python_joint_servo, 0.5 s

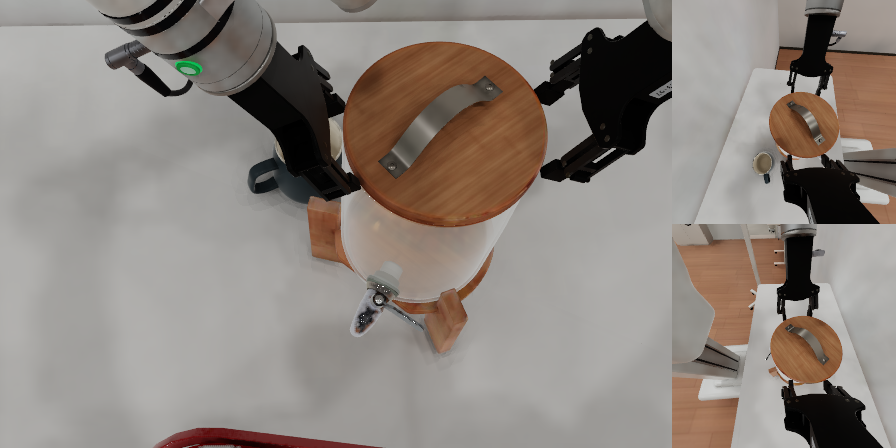R joints 50 70 -86 -79 92 108 -51, 352 -188 317, 3 42 -91, 100 -8 0, 59. L joints -103 -63 166 76 39 56 -140, 353 -22 317, 3 -42 -91, -100 -7 0, 59. Camera 104 -4 770, 38 -3 -93, -8 -100 0
right.servo_j([0.866, 1.224, -1.508, -1.379, 1.609, 1.892, -0.886])
right.gripper.move(0.059)
left.servo_j([-1.803, -1.094, 2.893, 1.324, 0.683, 0.978, -2.446])
left.gripper.move(0.059)

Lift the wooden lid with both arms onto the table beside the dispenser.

right.servo_j([0.904, 1.219, -1.542, -1.411, 1.641, 1.867, -0.816])
left.servo_j([-1.795, -1.144, 2.789, 1.285, 0.777, 1.041, -2.529])
